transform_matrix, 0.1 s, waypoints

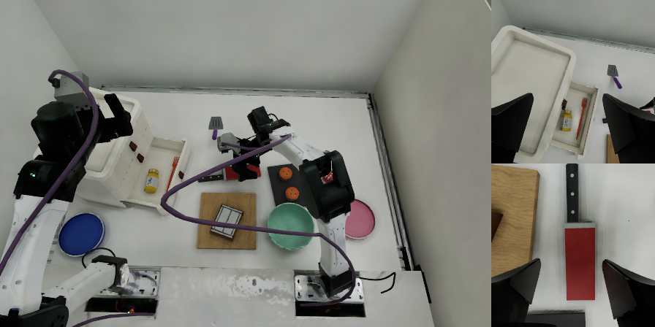R 371 -26 72, -10 66 -75, 99 13 -2, 80. L 341 297 377, 94 8 -33, 12 -99 11, 91. Camera -89 -42 963, 47 0 -88, 3 -100 2
right matrix: -0.083 0.991 -0.104 0.371 0.742 0.131 0.657 -0.026 0.665 -0.023 -0.746 0.072; gripper: 0.080
left matrix: 0.317 0.122 0.940 0.341 0.147 -0.986 0.078 0.297 0.937 0.113 -0.331 0.377; gripper: 0.091

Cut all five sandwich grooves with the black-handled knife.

right matrix: -0.101 0.988 -0.119 0.381 0.707 0.156 0.690 -0.020 0.700 -0.015 -0.714 0.067
left matrix: 0.317 0.122 0.941 0.341 0.147 -0.986 0.078 0.297 0.937 0.113 -0.330 0.378
